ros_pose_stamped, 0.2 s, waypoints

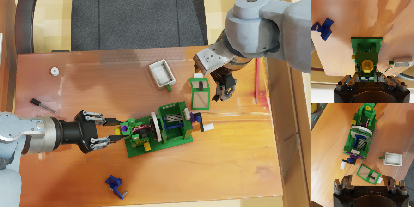R 445 -135 156, 2 17 -99, 88 46 9, 72. L 362 59 108, 16 -78 -61, 98 20 0, 30. Camera 102 -2 1099, 31 -2 -95, -5 -100 0
right_pose: {position: {x: 0.4454, y: -0.1353, z: 0.1555}, orientation: {x: -0.516, y: -0.853, z: -0.076, w: 0.035}}
right_gripper: {position: 0.0720}
left_pose: {position: {x: 0.3618, y: 0.0595, z: 0.1083}, orientation: {x: 0.569, y: 0.693, z: -0.281, w: 0.343}}
left_gripper: {position: 0.0300}

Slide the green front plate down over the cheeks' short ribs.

right_pose: {position: {x: 0.4455, y: -0.1354, z: 0.1555}, orientation: {x: -0.515, y: -0.853, z: -0.076, w: 0.035}}
left_pose: {position: {x: 0.3623, y: 0.0574, z: 0.1082}, orientation: {x: 0.568, y: 0.693, z: -0.281, w: 0.343}}
left_gripper: {position: 0.0193}
